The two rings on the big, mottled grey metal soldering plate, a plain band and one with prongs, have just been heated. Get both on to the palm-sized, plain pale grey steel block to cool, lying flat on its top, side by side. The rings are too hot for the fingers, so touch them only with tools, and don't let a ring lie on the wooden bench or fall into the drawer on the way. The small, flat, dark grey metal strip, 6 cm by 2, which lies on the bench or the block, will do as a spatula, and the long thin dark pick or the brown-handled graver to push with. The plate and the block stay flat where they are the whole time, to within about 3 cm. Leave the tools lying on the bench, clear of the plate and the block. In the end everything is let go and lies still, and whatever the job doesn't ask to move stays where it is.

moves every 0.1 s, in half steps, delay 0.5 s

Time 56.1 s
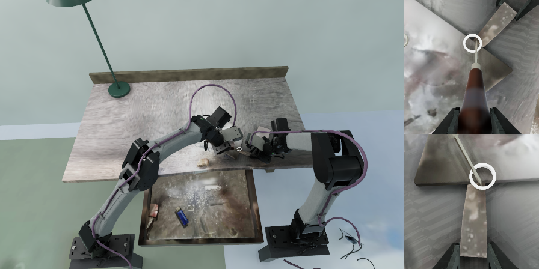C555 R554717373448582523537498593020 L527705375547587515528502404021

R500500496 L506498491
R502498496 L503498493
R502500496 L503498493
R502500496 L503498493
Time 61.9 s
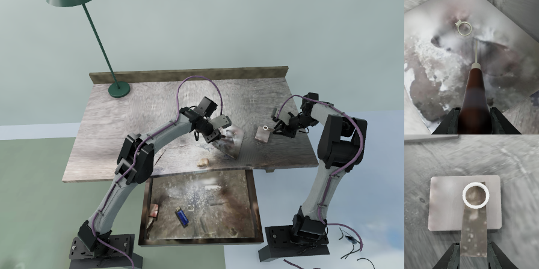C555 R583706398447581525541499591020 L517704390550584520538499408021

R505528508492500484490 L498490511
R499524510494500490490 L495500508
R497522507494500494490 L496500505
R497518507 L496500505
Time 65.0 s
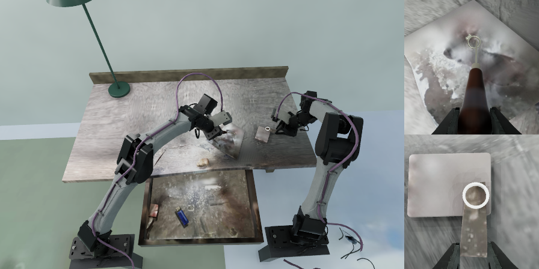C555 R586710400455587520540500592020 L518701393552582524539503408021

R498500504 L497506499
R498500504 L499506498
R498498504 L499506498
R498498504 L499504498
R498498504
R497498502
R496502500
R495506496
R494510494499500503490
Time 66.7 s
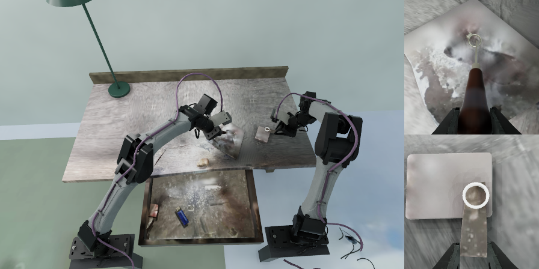C555 R586711400455587520540500591020 L518701393551582524539502408021

R494524487493500504490
R500500500500500500490
hold
hold
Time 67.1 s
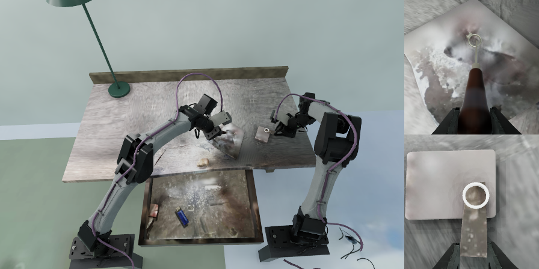C555 R586712399454587519540502591020 L518701393551582524539502408021

hold
R500496496493500485490
R500492493487500473490
R500490493485500469490
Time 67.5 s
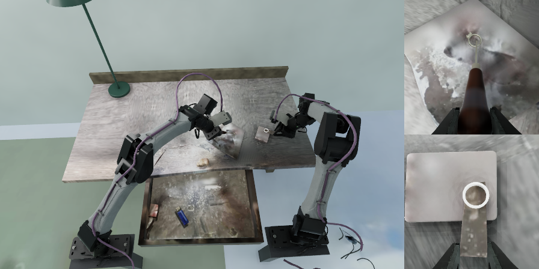C555 R585713400453586519540502592020 L518701393551582524539502408021

R504492491486502471490
R511496488487504475490
R515498486485504476490
R512496490486504478490
R508496490486502478490
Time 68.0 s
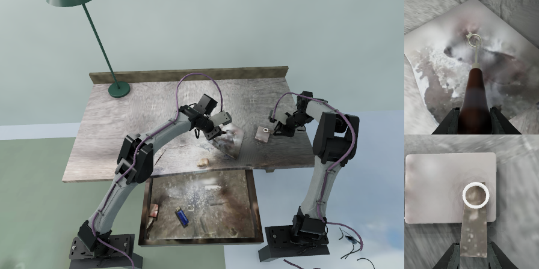C555 R584711400460590516539501592020 L518701393551582524539502408021

R509500487487502480490
R514500484488502481490
R520500483489502483490
R523500483491502487490
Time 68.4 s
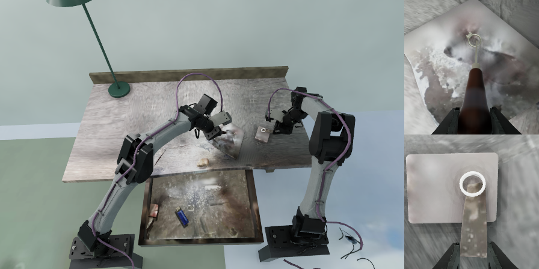C555 R584710400470595512540501592020 L518701393551582524539502408021

R525500484492502488490
R527500483493502493490
R530496483496502493490
R531492482
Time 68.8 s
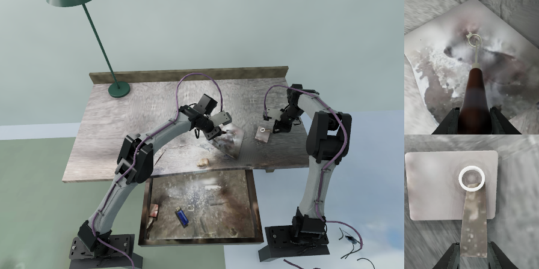C555 R584709400478597508540501591020 L518701393551582524539502408021

R535470485504500495490
R535448487510500494490
R518430484517498496490
R498416482524496501490
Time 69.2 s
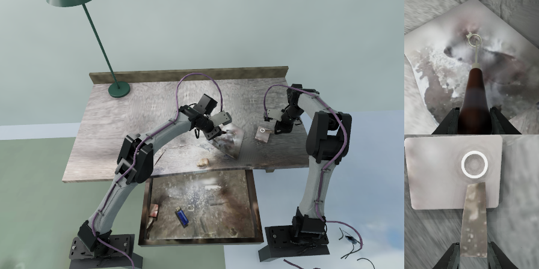C555 R586709399481598506541502591020 L518701393551582524539502408021

R467440474523496509490
R444470472521496518490
R425498468516496525490
R436502482514496522490
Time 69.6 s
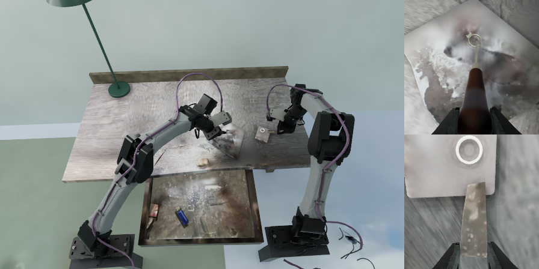C555 R589706398482598508542500591020 L518701393551582524539502408021

R435496487517498523490
R432490491521500525490
R420492480520500528490
R436488489517498523490
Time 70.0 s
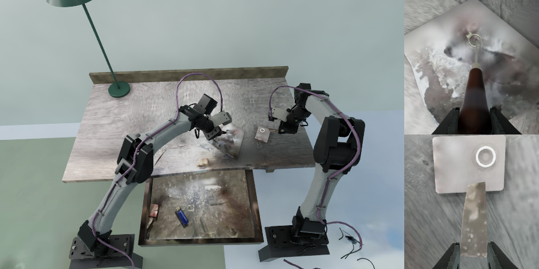C555 R583702391476596513541497591020 L518701393551582524539502408021

R440492496517500523490
R448494500518500521490
R449500490516500521490
R450496492516500521490
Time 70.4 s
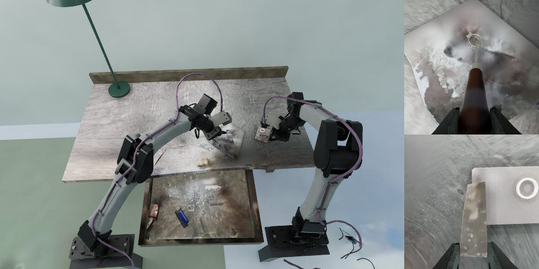C555 R572706385465592515540501592020 L518701393551582524539502408021

R463488502517500515490
R477488508515502512490
R486492511514502507490
R491496508512500507490
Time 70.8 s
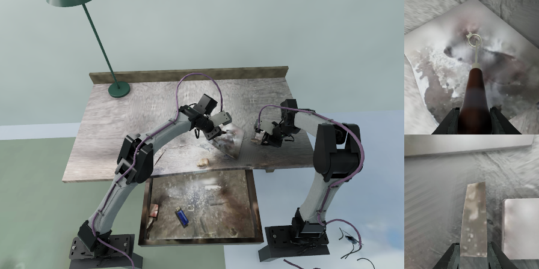C555 R564709382457589516539502592020 L518701393551582524539502408021

R492502505510500505490
R493504504510500505490
R494508502508500505490
R493510500505498504490
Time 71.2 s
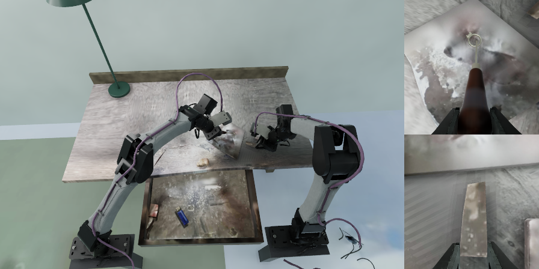C555 R561711382454587519540501592020 L518701393551582524539502408021

R494506502505498504490
R493506500
R493506497
R494506494
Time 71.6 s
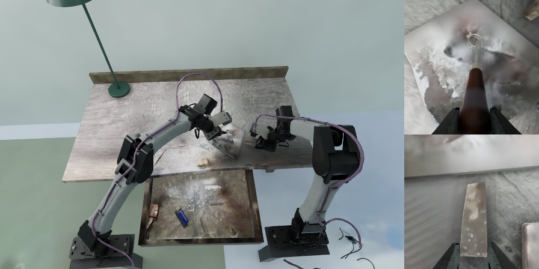C555 R560712382453586521540499592020 L518701393551582524539502408021

R494506494
R496508493
R496506493
R496506493
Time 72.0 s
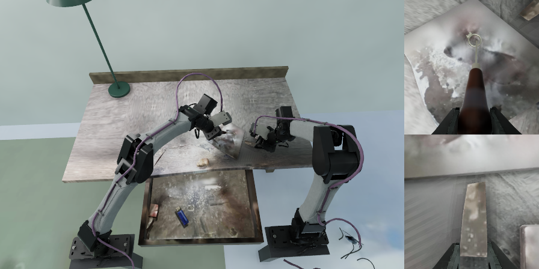C555 R560712383453585523540498592020 L518701393551582524539502408021

R496506493
R496506493
R496506493
R497506495
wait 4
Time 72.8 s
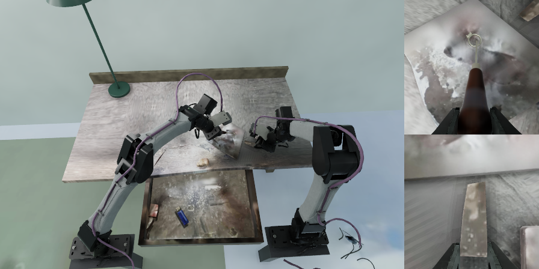C555 R560713382452585522540498592020 L518701393551582524539502408021

hold
hold
R498504501
R497508502497500499490
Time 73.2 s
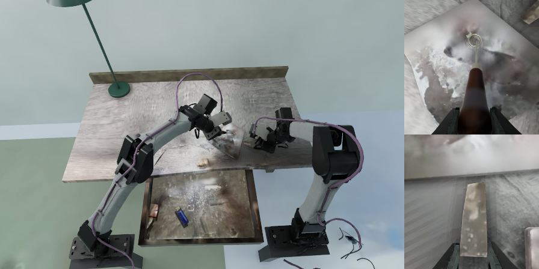C555 R560713382451584523540498592020 L518701393551582524539502408021

R496512500
R495514503496500500490
R495510503
R496508505497500499490
R496506505
R498508504496502498490
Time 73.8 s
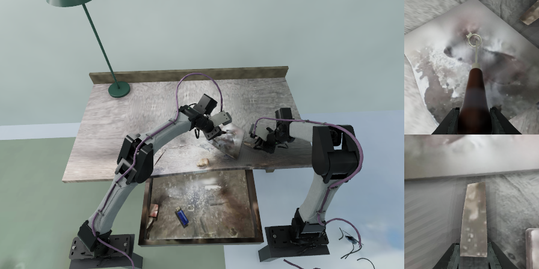C555 R560715382451585522540499592020 L518701393551582524539502408021

R500500500500500500490
R500500500
hold
hold
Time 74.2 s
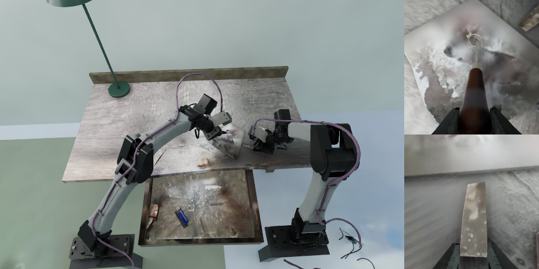C555 R559716382451585520539501592020 L518701393551582524539502408021

R500504500 L502504503501500497490
R500508500 L503508505
R499510503 L507510507502500496490
R497514502500500500490 L508512509
R495510503502498499490 L505512508
R495508503 L503508505
R498504501 L503500505
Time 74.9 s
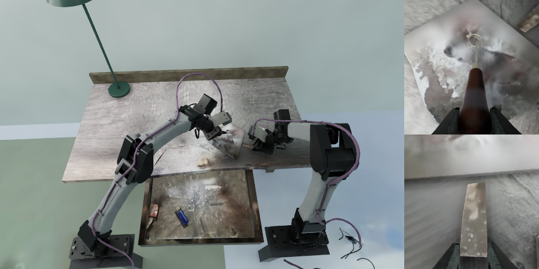C555 R559716382450584521539501592020 L518701393552582524539502408021

R500498500501500497490 L503494505
L503494505
L503494505
L503494505
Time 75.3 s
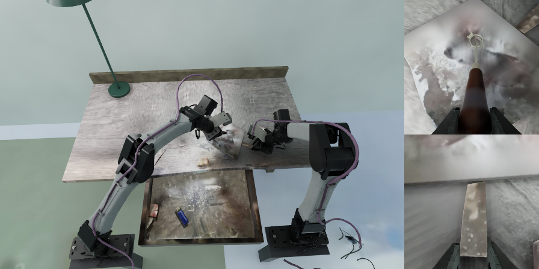C555 R558717383449583522538499592020 L519704394551582524539502408021

L502496503
L503494505
L502494503
L502494503
L502496503
L502496503
L502496503
L502496503
L502496503
L502496503
L502496503
L502496503
L502496503
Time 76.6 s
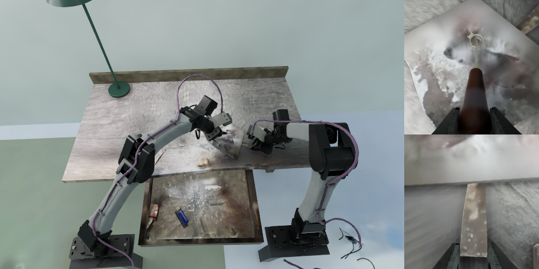C555 R557717383449583522538499593020 L519704394552582525539503408021

L502496503
hold
hold
hold
hold
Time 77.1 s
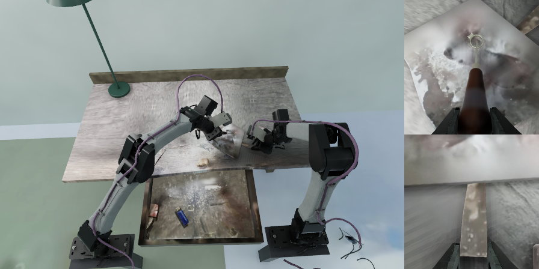C555 R557717383450583522538499593020 L519703394552582525539503408021

L500504500
L501508497
L501514497
L500516496498500501490
L501512497
L501514497498500501490
L501518497
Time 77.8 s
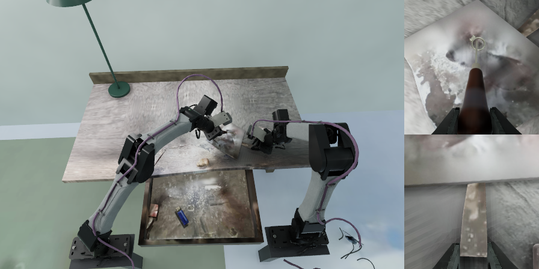C555 R557717383450584522538499592020 L519704395553581525539503408021

L501520497497500502490
L501518497
L501514497
L500508496
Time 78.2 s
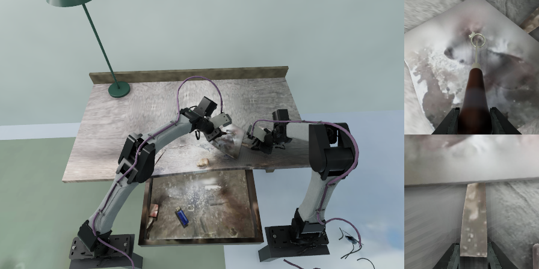C555 R557717383450584522538499592020 L519706394552582525539503408021

L501504497
L501504497
L501504497
L500502496
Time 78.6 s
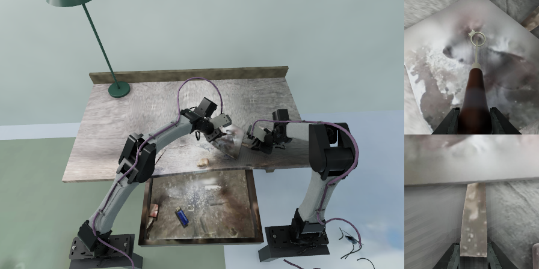C555 R557717383450584522538499592020 L519706395552582525539503408021

L500502496
L500504496
L500504496
L500504496
L500504496
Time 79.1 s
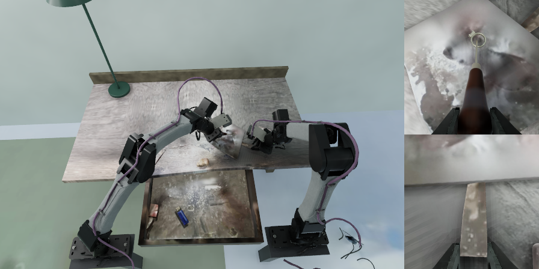C555 R557717383450584522538498592020 L519706395552582525539503408021

L500504496
L500504496
L500504496
L500504496
L500504496
L498504497
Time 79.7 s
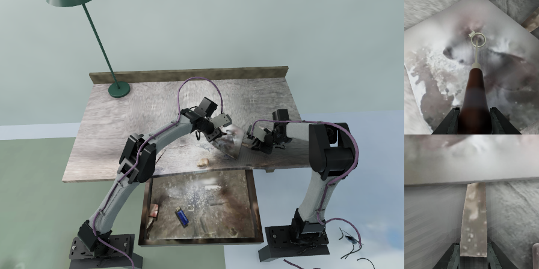C555 R557717383450584522538499592020 L519706395552582525539502408021

L498504497
L500504496
L500504496
L500504496
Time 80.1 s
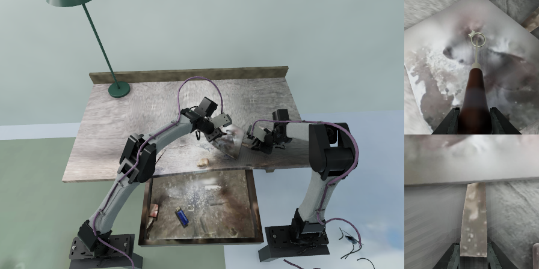C555 R557717383450584522538499592020 L520706394552582524539502408021

L498504497
L500504496
L500504496
L498504497
L498504497
L500504496
L500504496
L504508491
L507512486498502501490
L513512482498504501490
L514512481
L520512475498506501490
L523510473498506501490
L523510473498506501490
L520510475
L516508480500504500490
L514506481
L514506481500504500490
L514504481
L512504485
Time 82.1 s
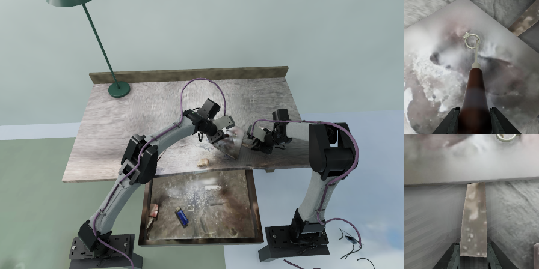C555 R557717383450584522538499592020 L523706392553582523537502407021

L508504490
L503504493
L502504496
L502504496
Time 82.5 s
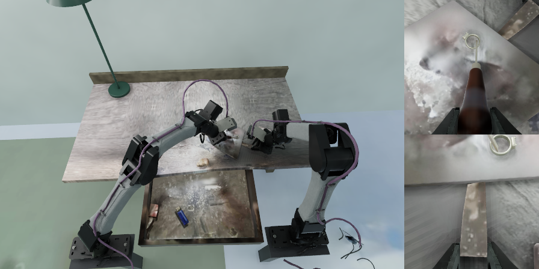C555 R557717383450584522538499592020 L525706390553582522535502406021

L502502496
L502502496
L502504496
L502504496
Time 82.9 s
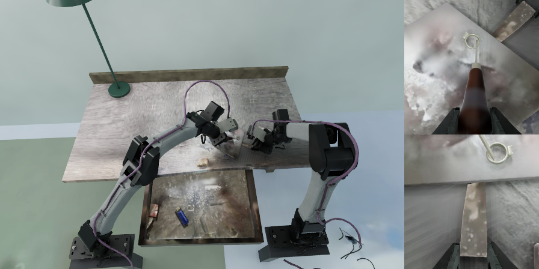C555 R557717383450584522538499592020 L526707389554582522534502406021

L502502496
L502502496
L502504496
L502504496
L502504496
L502504496
L502504496
L502504496
L502504496
L502504496
L502504496
L502502496
L502504496
L502504496
L502502496
L502504496
L501504497
L506506491500502500490
L510510486
L516510480500504500490
L518510476500506500490
L517510475498506501490
L517508475
L515508479498504501490
L516506480500504500490
L512504485
L512504485500504500490
L514502484
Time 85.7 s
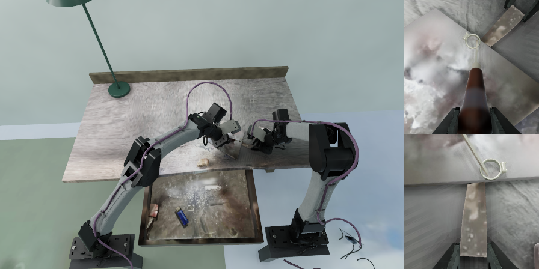C555 R557717383450584522538499592020 L529707385554582520532503405021

L514502484
L510502486
L508502490
L505502492
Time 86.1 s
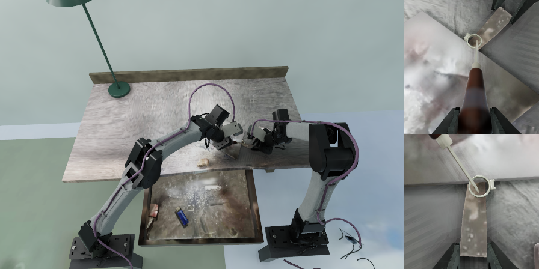C555 R557717383450584522538499592020 L530707384555582519530503405021

L502502496
L501502494
L502502496
L502502496
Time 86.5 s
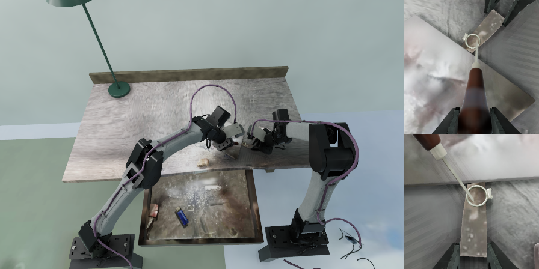C555 R557717383450584522538499592020 L532707382555581519529503404021

L501502494
L502502496
L502502496
L502502496
L501502494
L502502496
L502502496
L502502496
L502502496
L502502496
L502502496
L502502496
L502502496
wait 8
L496488505502500499490
L496474509504498495490
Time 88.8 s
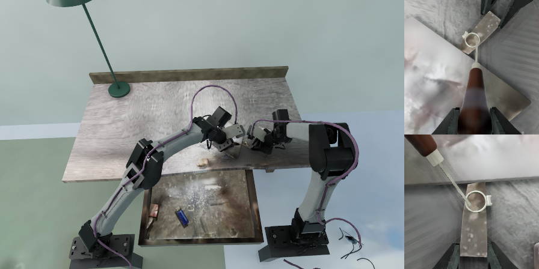C555 R557717383450584522538499592020 L532707382555581519529502404021

L498456511506498494490
L499438510509498492490
L500420512510498489490
L501404513513498487490
L501404513513498487490
L503406512513500487490
L501416513511500488490
L500426512510498489490
L503426512511500488490
L505426511511500488490
L503426512511500488490
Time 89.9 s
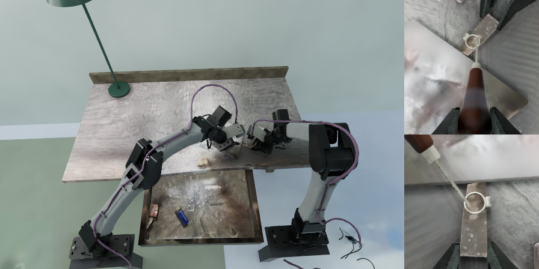C555 R557717383450584522538499592020 L532704382556581519529503404021

L503426512511500488490
L503426512511500488490
L503426512511500488490
L503426512511500488490
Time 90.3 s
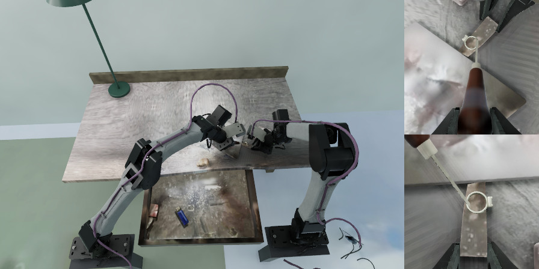C555 R557717383450584522538499592020 L532704381555581519529503404021

L505432511511500488490
L505448508509500492490
L506476506504500495490
L502500503
L502506503
L502506503
L502506503
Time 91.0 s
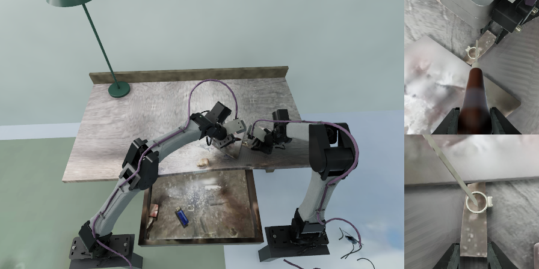C555 R557717383450584522538499592020 L533695382559577523529506405021

L502506503
L502506503
L502506503
L502506503
L502506503
L501508502
L501510502
L500512500
L500512500
L500514500
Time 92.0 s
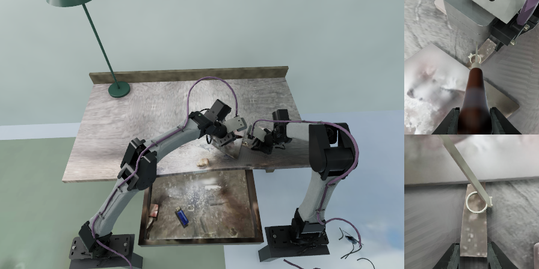C555 R557717383450584522538499592020 L533693382560577523529506405021

L500514500
R499482506504500500490 L480508517500496500490
R498462511510500501490 L460500538500492500490
R498444515509500504490 L432502539500490500490
R500430519507500507490 L411500531502490499490
R510436520503500508490 L403498515505484497490
R521446518501500509490 L414476510513478491490
R526462507497500507490 L443458511517478486490
R544478505 L442458521522468486490
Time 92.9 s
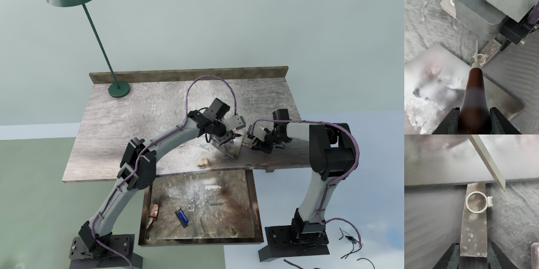C555 R557714384450583524538497592020 L529694386559577525532506406021

R556490507 L435468525522460486490
R549498506 L437480524517464489490
R555512505 L431480530517458489490
R556522502494496502490 L425478531519454488490
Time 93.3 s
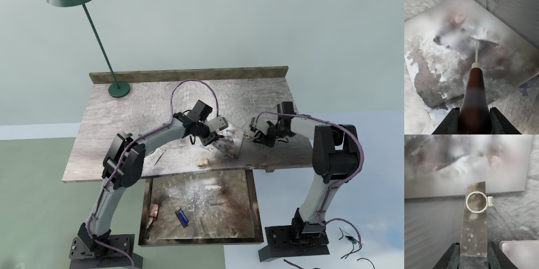C555 R560706388447581526540496592020 L512699386554579529541505409021

R543522501494496502490 L436478522517462489490
R553520504494496502490 L428476525518458491490
R556518507494496502490 L423476528521456489490
R545518504494496502490 L430480521518462491490
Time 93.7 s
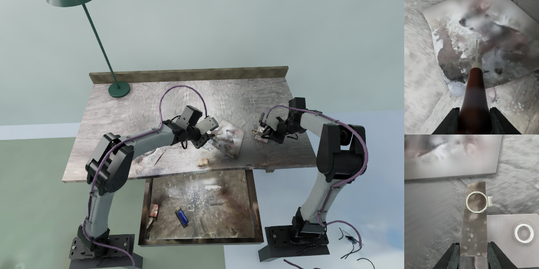C555 R570703391447580529541494591020 L503698387551575542555509417021

R533528493486496490490 L423482521518458491490
R515536483480496480490 L418480524520454490490
R505534485482496479490 L428480518515460490490
R503530486485498484490 L419482518515456490490
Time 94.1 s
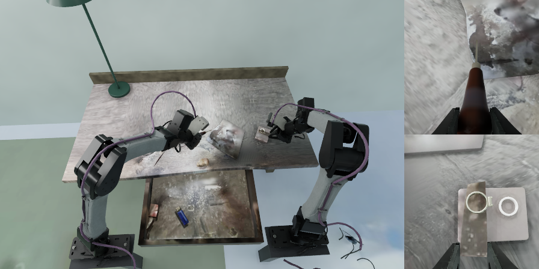C555 R578705393448580528541494591020 L493699388544571554569511429021

R506526487486500490490 L414480522520454490490
R508522490488500493490 L426484514516460492490
R505520492490500495490 L417486515516456492490
R503518493491500496490 L413484516518454491490
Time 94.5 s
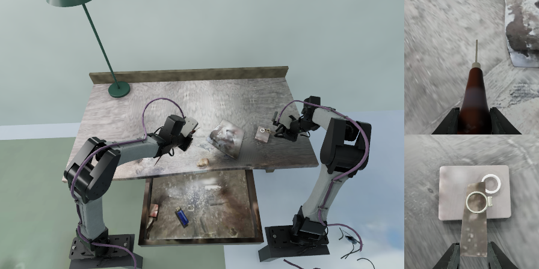C555 R583707393453585526541494591020 L480700390534568565582512445021

R502518492491500496490 L422484512516460492490
R502518492492500498490 L413484513517456494490
R500518493492500498490 L409484513519454493490
R500518493492500498490 L420484508517460494490
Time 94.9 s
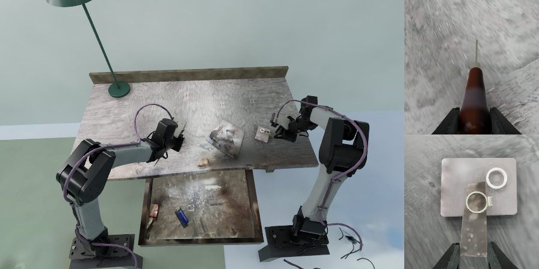C555 R584707393456586525540495591020 L470701391523564574591512461021

R500518493492500498490 L413486508517456494490
R500518493492498498490 L408486509519452493490
R500518493492498498490 L421486506517460494490
R500514493493500497490 L411488505517456494490
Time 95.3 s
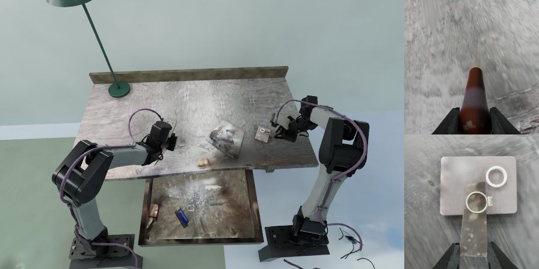C555 R584707393456586525540495591020 L460701392512560579597512477021

R501510494 L405490504517452494490
R500508496 L417490501515458493490
R500508496 L409496499514456496490
R500508496 L404500498514454496490
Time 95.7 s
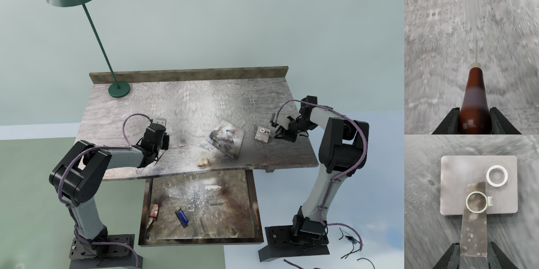C555 R584708392456587523541496591020 L447702394496556583599510498021

R500508496 L417502496512460497490
R500508496 L416510495511458498490
R500508496 L423518490508462497490
R498508497 L424526489506462498490
